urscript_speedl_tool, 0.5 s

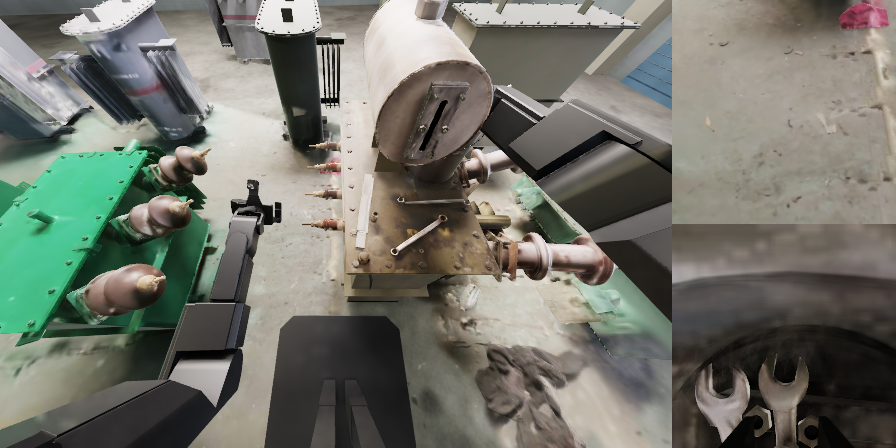R 339 395 575, -11 89 44, 99 9 7, 24. L -250 523 383, -11 55 83, 99 16 3, 99. Base. Camera 497, 1 86 51, 100 -1 0

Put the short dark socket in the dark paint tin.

speedl(in_tool([0.030, -0.024, -0.047, 0.02, -0.02, -0.06]), a=5) # right
rq_move(192) # right
speedl(in_tool([0.000, 0.000, 0.000, 0.00, 0.00, 0.00]), a=5) # left
rq_move(3) # left
set_base([0.000, 0.000, 0.000])
